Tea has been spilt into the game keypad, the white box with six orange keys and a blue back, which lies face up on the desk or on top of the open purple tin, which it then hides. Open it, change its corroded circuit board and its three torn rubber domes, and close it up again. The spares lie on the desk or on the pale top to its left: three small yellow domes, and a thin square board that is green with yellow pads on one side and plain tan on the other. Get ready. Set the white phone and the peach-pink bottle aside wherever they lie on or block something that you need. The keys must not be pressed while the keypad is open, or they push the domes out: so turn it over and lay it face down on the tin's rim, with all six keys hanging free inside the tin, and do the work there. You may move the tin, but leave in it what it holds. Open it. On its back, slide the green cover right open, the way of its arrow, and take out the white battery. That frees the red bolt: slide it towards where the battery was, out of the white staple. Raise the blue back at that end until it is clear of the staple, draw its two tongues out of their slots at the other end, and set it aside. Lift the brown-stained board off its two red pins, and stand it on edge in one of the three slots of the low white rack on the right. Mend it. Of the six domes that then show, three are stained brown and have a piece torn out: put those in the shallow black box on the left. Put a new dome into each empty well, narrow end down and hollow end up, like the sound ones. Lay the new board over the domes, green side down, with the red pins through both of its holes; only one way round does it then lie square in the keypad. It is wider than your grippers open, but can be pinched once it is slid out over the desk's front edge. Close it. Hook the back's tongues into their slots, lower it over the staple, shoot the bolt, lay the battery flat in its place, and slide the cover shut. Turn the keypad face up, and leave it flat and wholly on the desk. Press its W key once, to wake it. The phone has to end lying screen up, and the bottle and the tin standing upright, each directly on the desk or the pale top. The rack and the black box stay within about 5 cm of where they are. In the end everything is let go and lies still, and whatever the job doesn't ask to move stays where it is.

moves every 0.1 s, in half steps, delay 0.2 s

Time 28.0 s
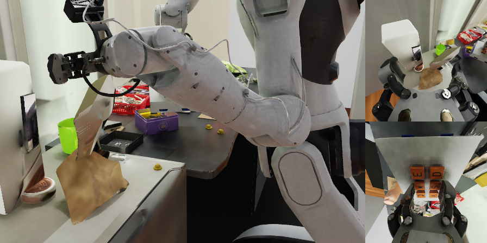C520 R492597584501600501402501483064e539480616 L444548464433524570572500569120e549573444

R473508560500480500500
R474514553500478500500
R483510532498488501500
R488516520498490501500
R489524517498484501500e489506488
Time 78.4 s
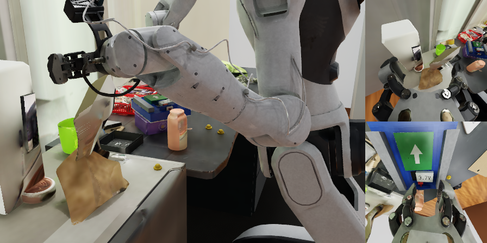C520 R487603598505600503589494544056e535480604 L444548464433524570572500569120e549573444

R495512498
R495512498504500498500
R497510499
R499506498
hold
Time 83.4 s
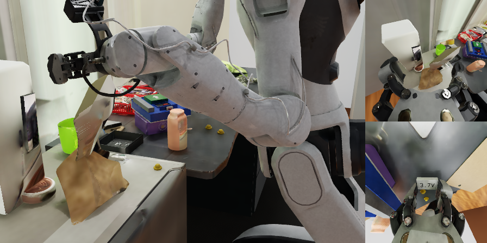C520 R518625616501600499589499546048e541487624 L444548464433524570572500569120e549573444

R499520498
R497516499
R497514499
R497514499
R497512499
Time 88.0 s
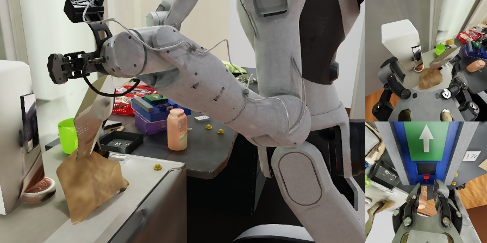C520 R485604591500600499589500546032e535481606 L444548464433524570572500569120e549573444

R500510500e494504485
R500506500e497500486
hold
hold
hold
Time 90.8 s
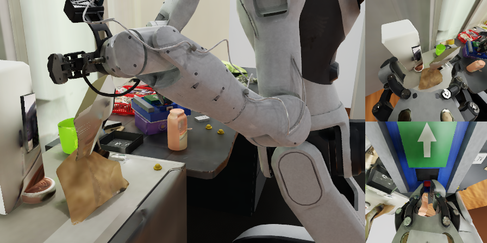C520 R485610591500600500590500545015e532485604 L444548464433524570572500569120e549573444

hold
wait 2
R501502502
R499502503
R498502508
R495502512
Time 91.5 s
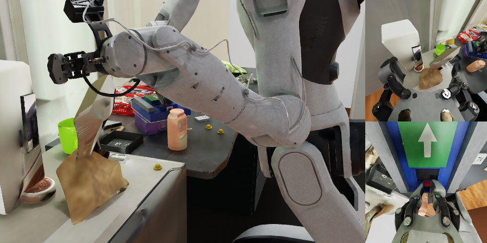C520 R485610591500600500589500545015e532486605 L444548464433524570572500569120e549573444

R495502512
R497502511
R495502512
R497502511
R498502508
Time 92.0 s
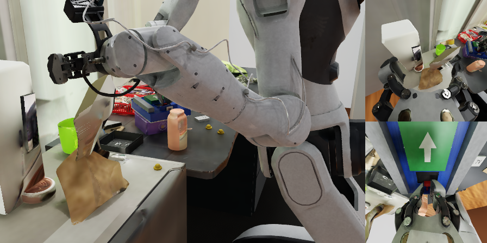C520 R484610593500600500589500546015e532486605 L444548464433524570572500569120e549573444

R498502505
R499502503500502500514
R499502503500502500514
R499500503500500500510
R497500504
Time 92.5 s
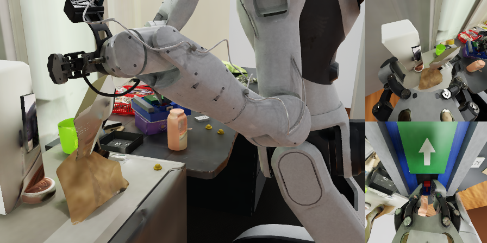C520 R484611594500600500589500545023e532486605 L444548464433524570572500569120e549573444

hold
hold
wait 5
R500484500
R500468500
R513458520500500500508
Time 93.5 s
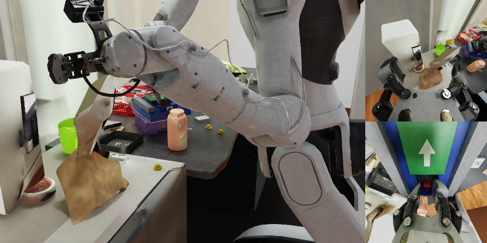C520 R483610594501600500589500545028e533485606 L444548464433524570572500569120e549573444

R530460538500500500508
R535476547500500500505
R528490539
R524496532
R515498519
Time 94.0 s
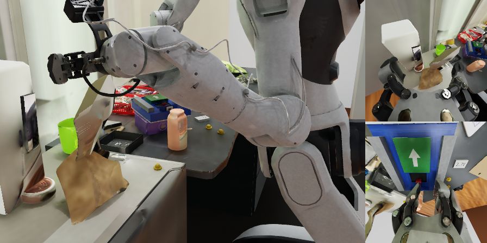C520 R488603601500600499589500545036e537479610 L444548464433524570572500569120e549573444

R512504514
R511508512
R513510511
R511508508e505506518
R509508509e505506518
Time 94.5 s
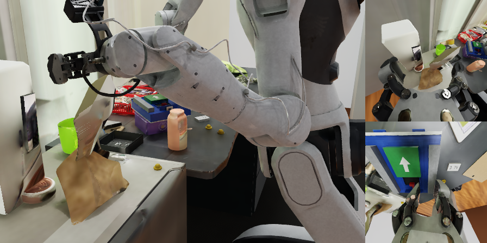C520 R492604607500600499589500545036e539478613 L444548464433524570572500569120e549573444

R507508505
R507508505
R509506509
R507504505
R504502500
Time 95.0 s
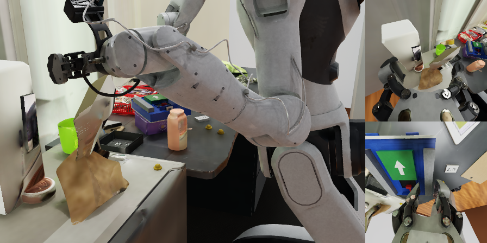C520 R494606609500600499589500545036e540479616 L444548464433524570572500569120e549573444

hold
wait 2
R500510500
R498516501
R498514501
R498512501
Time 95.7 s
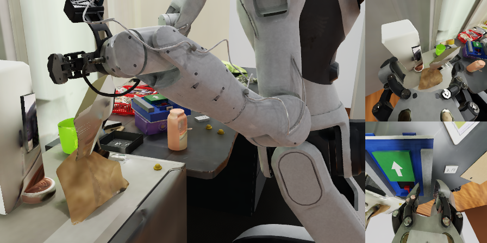C520 R494607609501600499589500545036e540480616 L444548464433524570572500569120e549573444

R498512501
R499512503
R498510501
R498508501
R498508501
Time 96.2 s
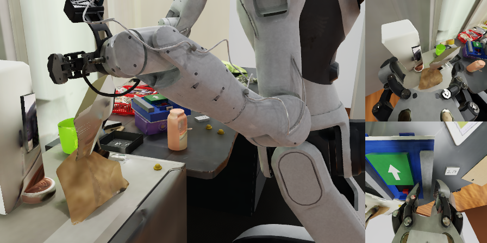C520 R494610609501600499589500545036e538482617 L444548464433524570572500569120e549573444

R498504501502500499465
R498502501502500499465
R498500501500500500479
R500500500500500500479
R500500500500500500479
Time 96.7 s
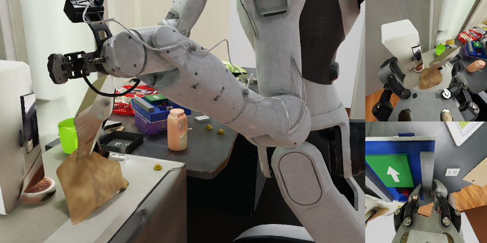C520 R494611609501600500589499545023e538484617 L444548464433524570572500569120e549573444

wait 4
R500496500495500498490
R498490501490500494490
R497484504481502490490
R496478505475502488490
R500486500485502494490
R504494491
R510496481
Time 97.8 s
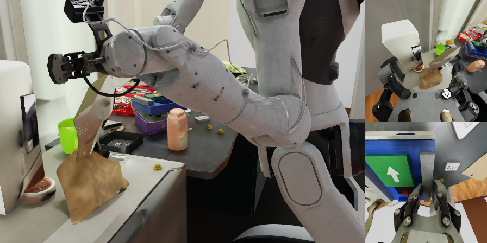C520 R494608609508599486589499545023e539485620 L444548464433524570572500569120e549573444

R506492478
R504474486
R499456494
R495448498
R496448497
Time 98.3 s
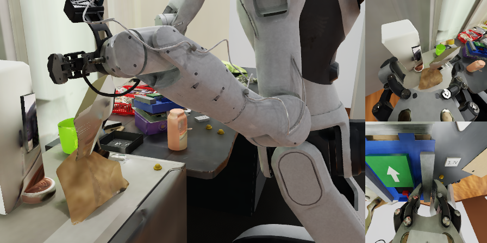C520 R496605606509598485589499545023e540482620 L444548464433524570572500569120e549573444

R497468499
R497486499
hold
hold
hold
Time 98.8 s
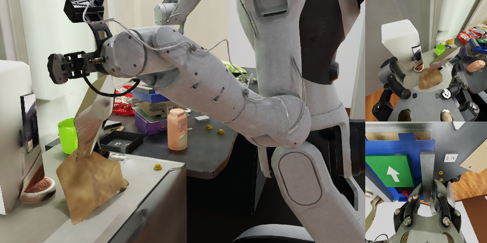C520 R496597606508599485589499545023e545475620 L444548464433524570572500569120e549573444

R516476517503504501490
R532456535503508501490
R540466553504508503490
R545486558504506503490
R550496555503506501490
R547502554503508501490
R547506554503508501490
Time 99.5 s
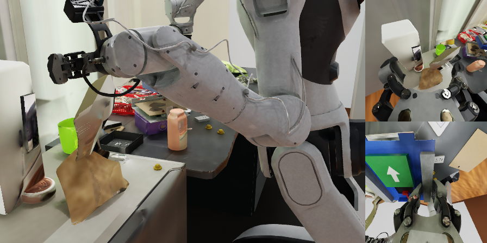C520 R505592617507599487591499540023e552470624 L444548464433524570572500569120e549573444

R549508553503506501490
R547510554503506501490
R547512554503506501490e540506535
R547514554503506501490e541508537
R547514550503508501490
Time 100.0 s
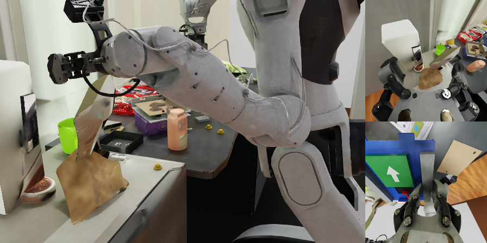C520 R518594632505599490594499535023e562468631 L444548464433524570572500569120e549573444

R545516550503508501490
R546516552503506501490
R548518551503506501490
R548518551500506500490
R548520551500506500490
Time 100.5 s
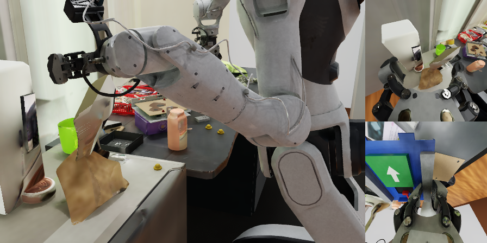C520 R529598644504600492595499531023e570470637 L444548464433524570572500569120e549573444

R546520555503508501490e534516525
R545520553503508501490e534516525
R543520554504506503490
R545522553504506503490
R546522552503508501490
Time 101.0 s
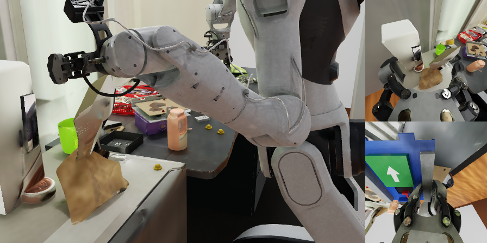C520 R542604658503600493597499526023e578474643 L444548464433524570572500569120e549573444

R546522552502508499490
R546524552504506500490
R547528554504506500490
R546528552503506501490
R546528552503506501490
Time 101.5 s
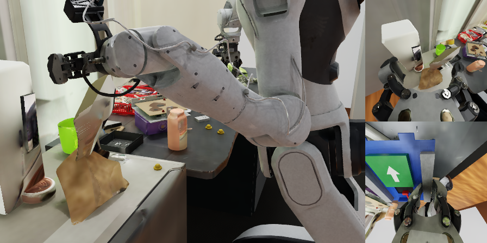C520 R552609670502600495598499521023e582478647 L444548464433524570572500569120e549573444

R547530550502508499490
R546530548502508499490
R528518530
R521520523503504501490
R520524524
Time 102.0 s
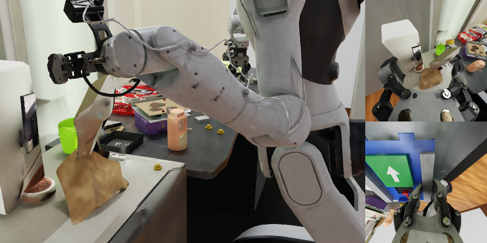C520 R563616682501600497599500515023e586485651 L444548464433524570572500569120e549573444

R524524523502504499490
R515518519
R505518509
R502518504e508516507
R501516502e509514504
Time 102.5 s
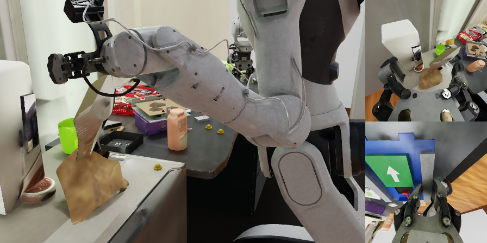C520 R568621687501600498599499512023e587490653 L444548464433524570572500569120e549573444

R499514503
R498512501
R501512502
R501510502
R499508503
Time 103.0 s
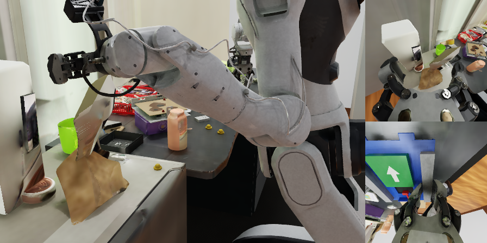C520 R568625687501600498599500512023e588493654 L444548464433524570572500569120e549573444

R499506503
R499504503503502501515
R499502503503502501515
R499500498500500500512
hold
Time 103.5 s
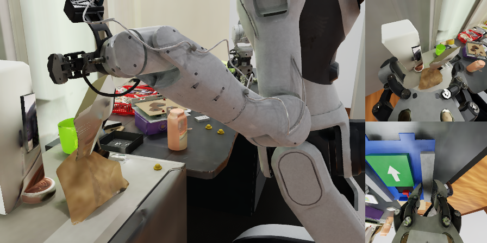C520 R568626687500600499599500512029e588495655 L444548464433524570572500569120e549573444

hold
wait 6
R500484500
R500468500
R485462485497500515474
R469462469494500531474
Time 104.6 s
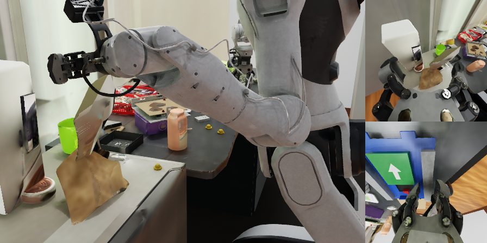C520 R568624687501600499599500512036e589493654 L444548464433524570572500569120e549573444

R463470456492500532484
R458478452493500529500
R455484447492500527500
R456488444492500527500
R454490445492498527500
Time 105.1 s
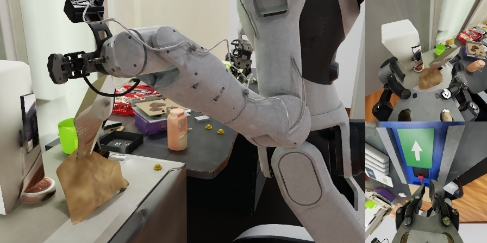C520 R559617677477597493596524512010e597486652 L444548464433524570572500569120e549573444

R456494444491498525500
R457494446493498524500
R457494446493496524500
R454496445491496525500
R455496447492498523500e506520506
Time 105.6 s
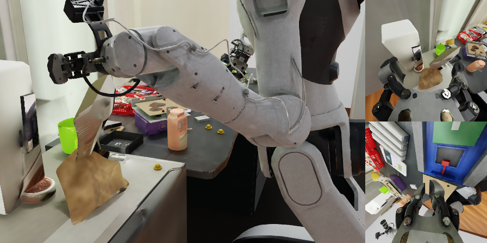C520 R546614662453587485586549512010e603488653 L444548464433524570572500569120e549573444

R454496445493496524500e501522506
R455498442493494524500
R458502443492494523500
R454500445492494523500
R453500446493494524500
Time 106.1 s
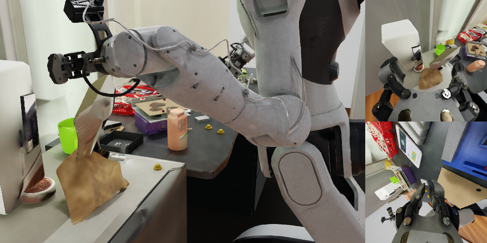C520 R535613649437575478574566513010e606495654 L444548464433524570572500569120e549573444

R453498446493496524500
R455500447492496523500e536572499
R457502450492494523500e529572495
R476504472494498515500
R479508470496498514500
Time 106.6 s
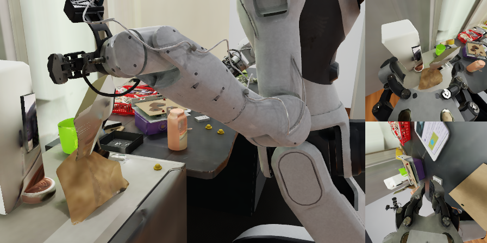C520 R520612634423556469555583512010e610510655 L444548464433524570572500569120e549573444

R466508457496494518500
R462514443494490519500
R465518444493490520500
R466516450494492519500e445548495
R480516468497494511500e479540495
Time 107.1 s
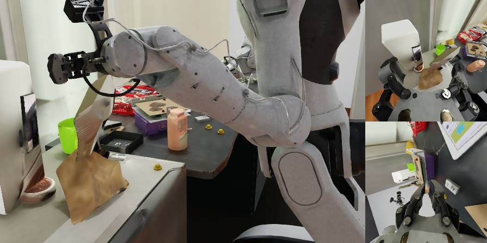C520 R511612624416538463537592510010e597516657 L444548464433524570572500569120e549573444

R483510477497496511500
R479508477498496513500
R480510476498496513500
R486510483499496510500e501536493
R489508488498496505500e515532494
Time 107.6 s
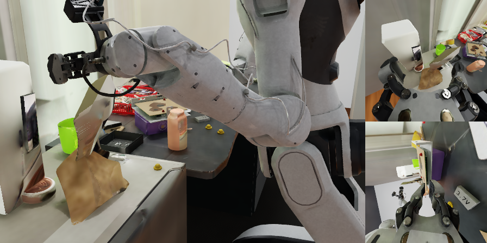C520 R505613617413528458526596509010e589524656 L444548464433524570572500569120e549573444

R495504498
R495506498500500504500
R494506497498500505500
R493506495498498505500e511526494
R493506495498498505500e515528494
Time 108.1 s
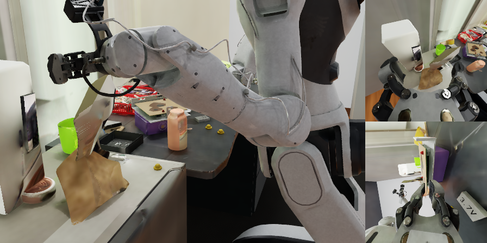C520 R502614614413521456520598508010e588530654 L444548464433524570572500569120e549573444

R493508499498500505500
R496508497
R497504499
Re511508499
Re511508499
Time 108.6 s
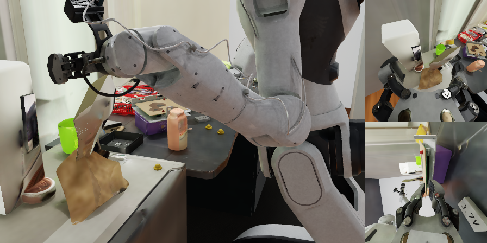C520 R500616612413518454517598508010e588534653 L444548464433524570572500569120e549573444

R503502505
R504502503
hold
hold
hold
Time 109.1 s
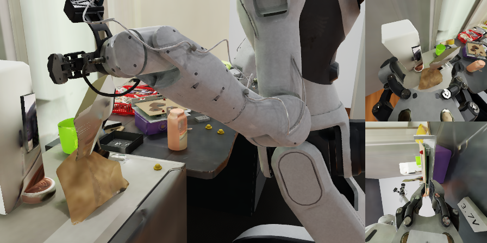C520 R500616612413518454517598508010e589535653 L444548464433524570572500569120e549573444

hold
hold
R491500496
R482500492
R481498490
